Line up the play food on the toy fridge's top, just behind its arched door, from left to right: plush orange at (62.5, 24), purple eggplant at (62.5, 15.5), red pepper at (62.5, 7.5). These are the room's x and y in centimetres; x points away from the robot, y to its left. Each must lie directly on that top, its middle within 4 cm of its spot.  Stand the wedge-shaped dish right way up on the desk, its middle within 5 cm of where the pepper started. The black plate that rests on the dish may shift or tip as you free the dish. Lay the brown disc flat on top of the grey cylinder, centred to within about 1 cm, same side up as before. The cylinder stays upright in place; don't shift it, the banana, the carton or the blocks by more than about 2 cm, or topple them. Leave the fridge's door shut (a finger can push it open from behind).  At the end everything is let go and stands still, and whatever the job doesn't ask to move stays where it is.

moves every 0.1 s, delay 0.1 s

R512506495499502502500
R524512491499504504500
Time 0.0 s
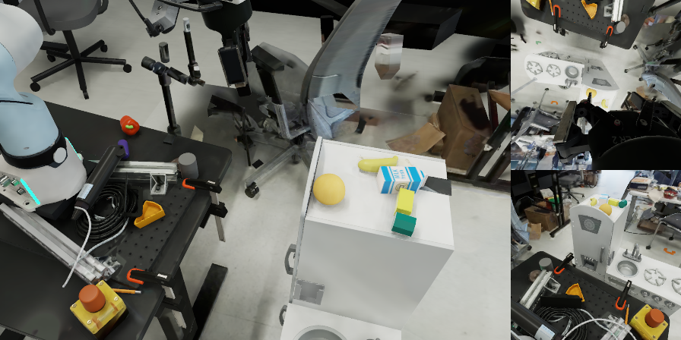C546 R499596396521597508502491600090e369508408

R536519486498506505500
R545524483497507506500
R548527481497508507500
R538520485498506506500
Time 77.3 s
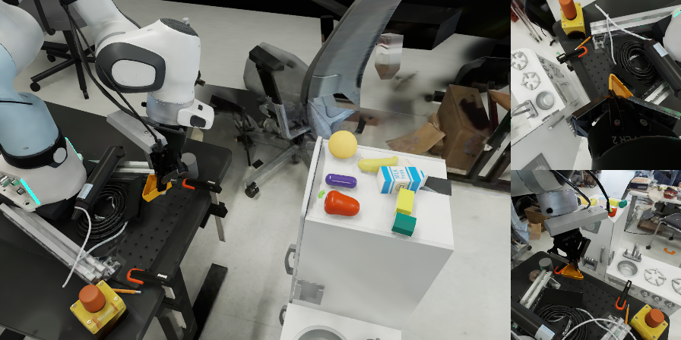C546 R450662392477594476429500570002e390507406

hold
R495486510499495501498
R489471520497489502498
R479456533495482503498
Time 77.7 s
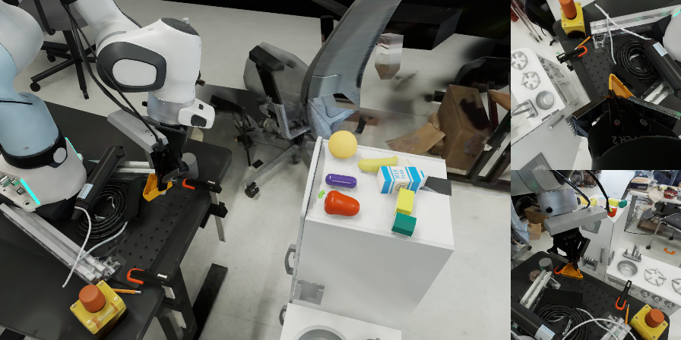C546 R450661393476594476428500569002e389507406

R473443541493478502498
R466440544492475500498
R460442544491474499498
R459454537492475498498
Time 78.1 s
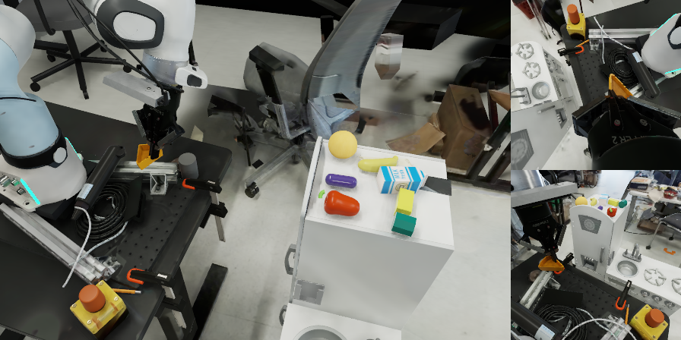C546 R445650405476591467418499557002e375507409

R461465530493477498498
R465474525494480498498
R475484513496486498498
R476490514497486498498
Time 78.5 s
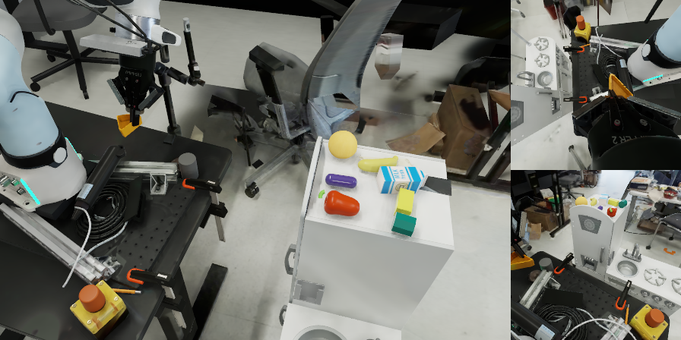C546 R433637420486588455406503535002e353512403

R474495516497485498498
R470496521496483498498
R469502524496482498498
R470507524496482497498
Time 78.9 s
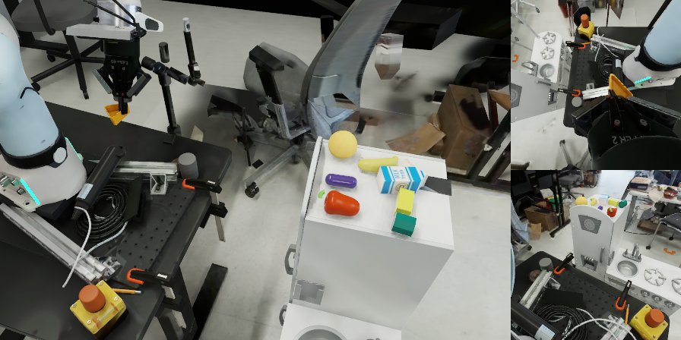C546 R427636427492587451403504523002e349514399

R471512524496483496498
R480510514497489496498
R483515517498489497498
R485521522499488498498
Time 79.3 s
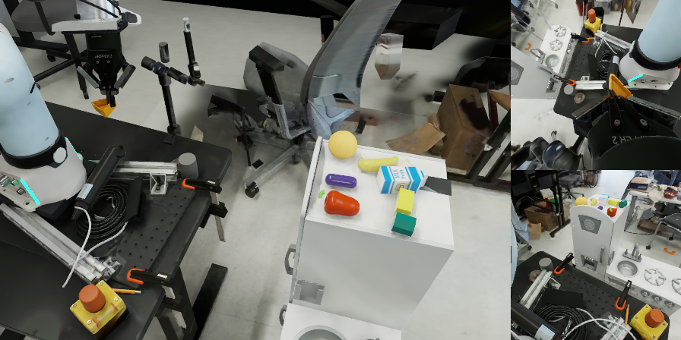C546 R417638437504585448400506503002e348515395

R484526529500486498498
R487523523500489498498
R488523527500489499498
R491524533500488500498
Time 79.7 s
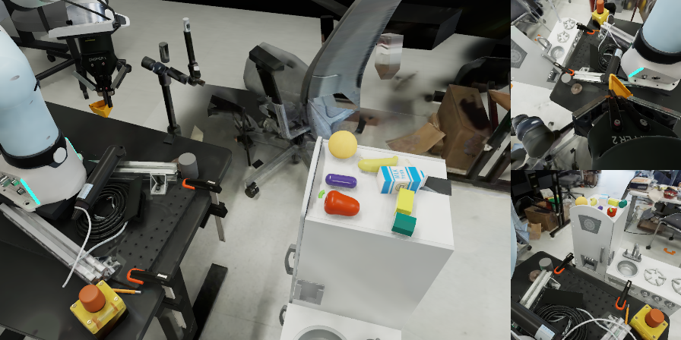C546 R412644443513585448401508489002e352513397

R492526539501486501498
R495521531500489500498
R498524532500489501498
R501526534501487502498
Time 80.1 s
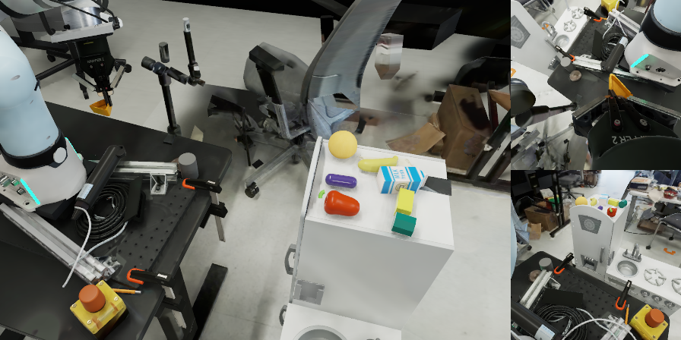C546 R409650453519585452403508476002e360510405

R502530538502485503498
R501536538503484504498
R501540537504482506498
R500537530503485506498
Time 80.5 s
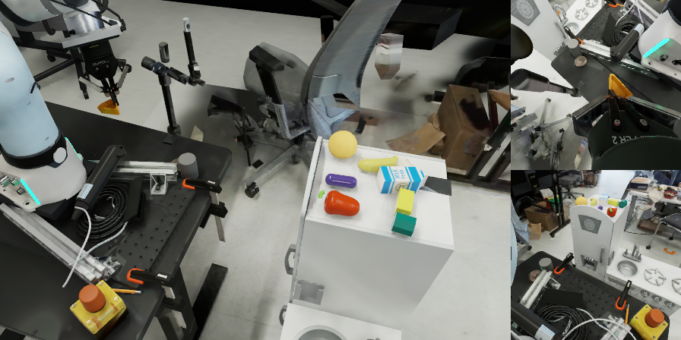C546 R410657463526586457409508460002e371508416

R498541526504484508498
R498543523506483509498
R497537518505486508498
R497536511505488509498
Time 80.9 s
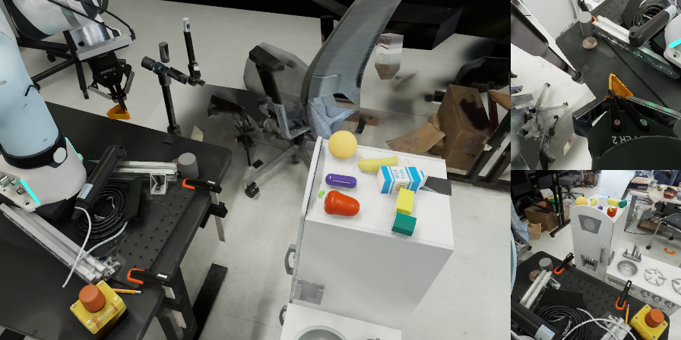C546 R411667470529589465417505444002e388509426

R497533508505489508498
R499530507505489508498
R498524505504492507498
R498521504504493506498
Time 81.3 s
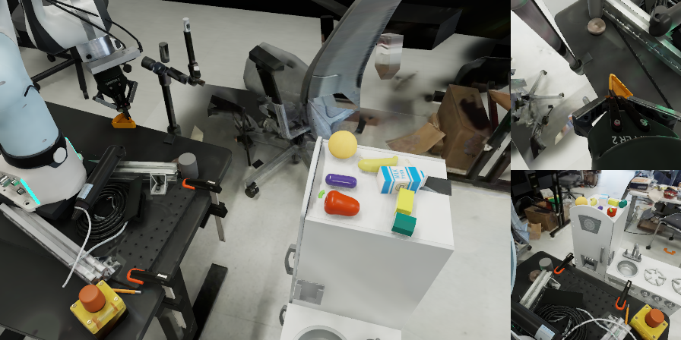C546 R411676472527592471424502435002e401513432

R498517504504494505498
R498515503504494504498
R498513502504495503498
R498510502503496503498
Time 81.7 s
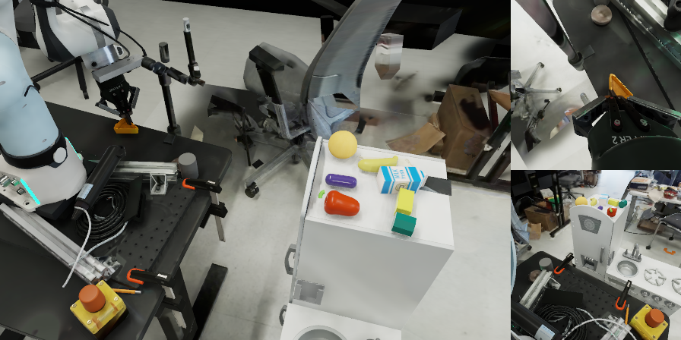C546 R411681472524594475428500430002e408516434

R497507502503497502498
R497505502503498502498
R498503503503498501498
R498502502
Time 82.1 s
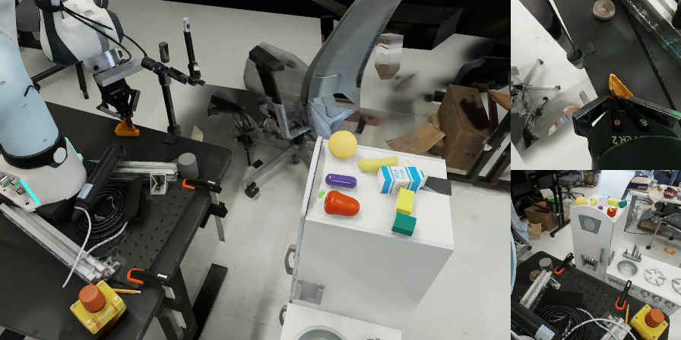C546 R411683472523594476430499429002e411517435

R498502502
R498501502
R498503500502498501498
R498505499501498502498
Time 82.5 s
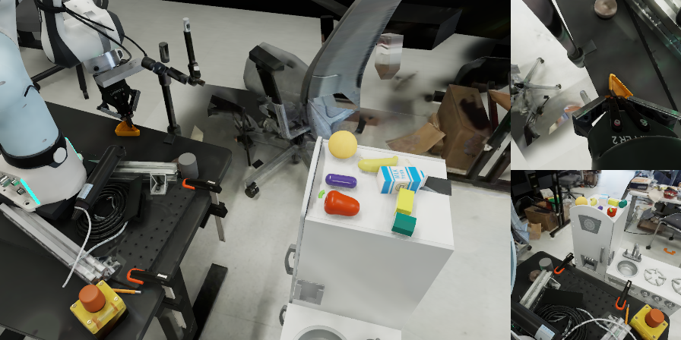C546 R411683472523595478430500428002e411518435

R498505498
R498505498500498501498
R499503499501499501518
R499502499501499500518
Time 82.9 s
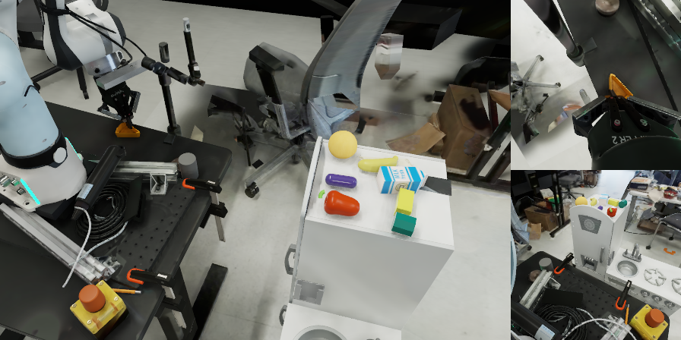C546 R411684472522595479432500427002e413518436

R499502499500500501517
R499501499500500501507
hold
hold
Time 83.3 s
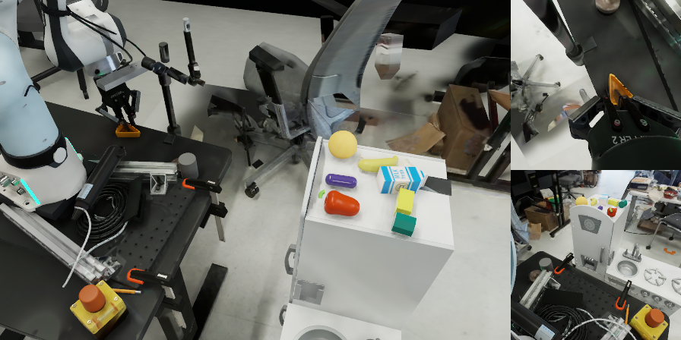C546 R410685472522595479432500427020e413519436

hold
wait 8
R501486500500501498500
R502472500500502497500
R503453499499506492510
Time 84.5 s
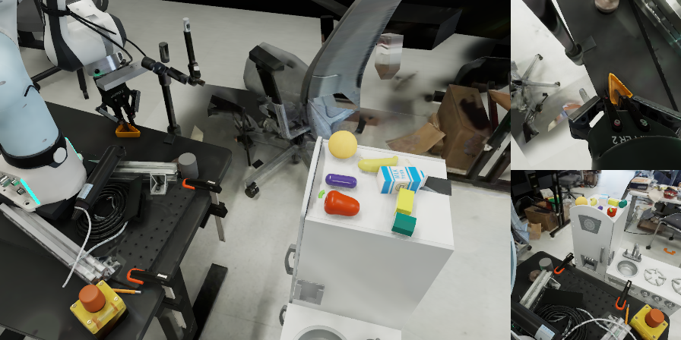C546 R410684473521596479431499428020e411518435

R506439496498509487510
R507436485495513482519
R509439475493515478511
R506445463490517480520
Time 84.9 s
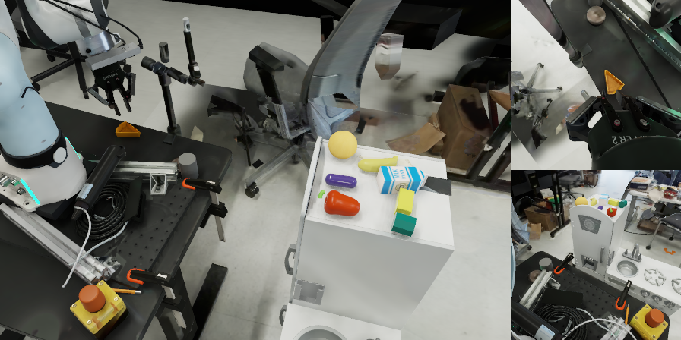C546 R407671475522594474422501437036e394511428

R501451456489519484511
R498455450489521490520
R498458446490522494511
R503462446492522498520
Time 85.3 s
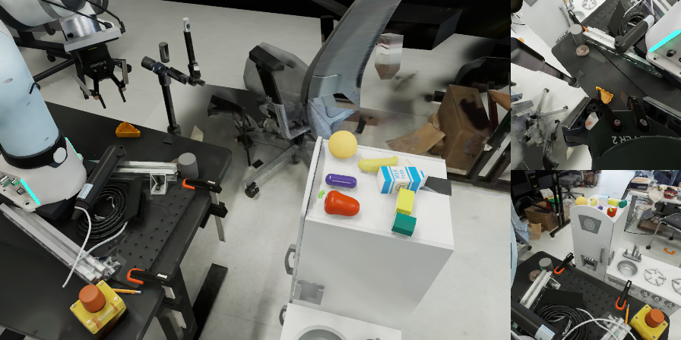C546 R406658464526587459411506455056e371508416

R506466447494520500512
R507471453496517502510
R510473454497516503500
R512474455498516504500
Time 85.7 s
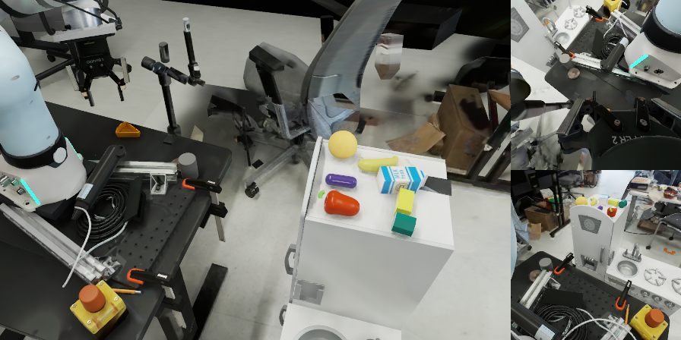C546 R408650453517585450404504473072e361509406

R514474454499516505500
R518476455501516506500
R522478455502516506500
R525480456503516506500
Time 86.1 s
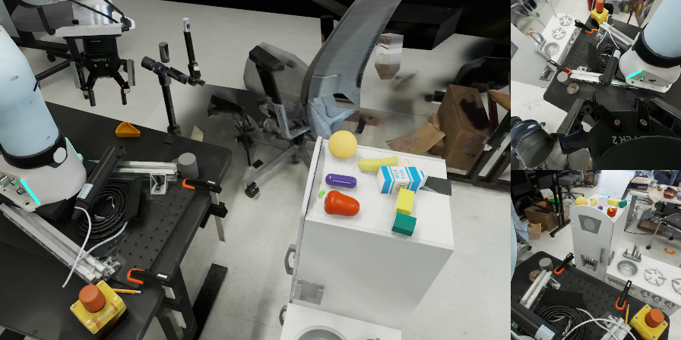C546 R414643441504586449400499491072e354512398

R518484465502511505500
R523491468503509504500
R528496470504508503500
R535500468506510503500
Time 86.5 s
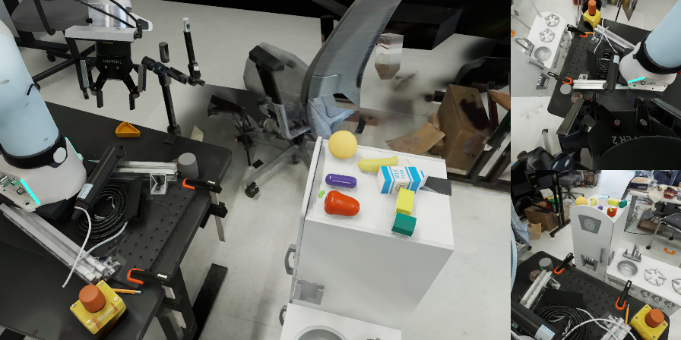C546 R421639433493588454400494504072e350514396

R528502475505507503500
R528512482507505502500
R529521490508503501500
R533529494510502500500
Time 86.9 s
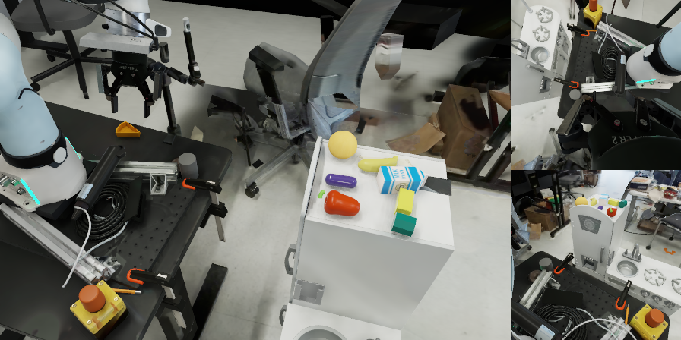C546 R432640427490592463401493511072e352513399

R524525494506502501500
R521530497506500501500
R521534503507499500500
R524538506509498499500
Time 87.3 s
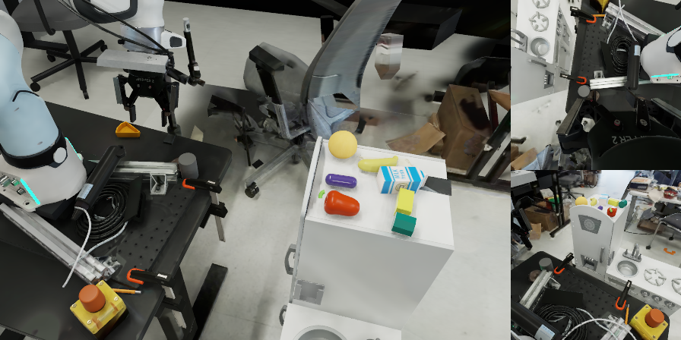C546 R440645427491595471401495513072e359510403

R517532503506498501500
R514534504506498501500
R513533506506497500500
R514532508506497500500
